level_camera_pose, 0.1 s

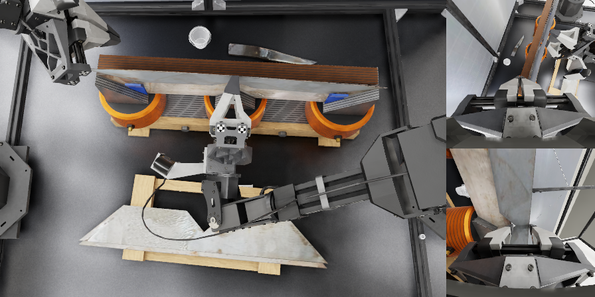R 7 591 264, 7 -22 97, 1 -97 -22, 43. L -176 541 323, 61 75 24, 28 8 -96, 0. Camera 805, -1 97 26, 100 1 0
R502648316507478597501403478043 L456635331561575524528508404000

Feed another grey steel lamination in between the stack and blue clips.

R502652317506483598498401483030
